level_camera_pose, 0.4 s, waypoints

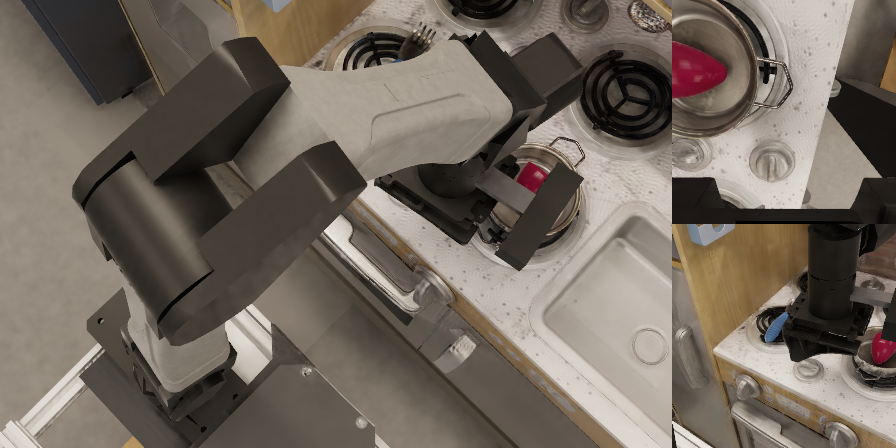R 63 757 248, 0 100 -1, -58 -1 -81, 36. Camera 824, 0 97 25, 100 0 0
R516689312500600499442499419036

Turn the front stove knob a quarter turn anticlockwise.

R519700315498600498440498420036
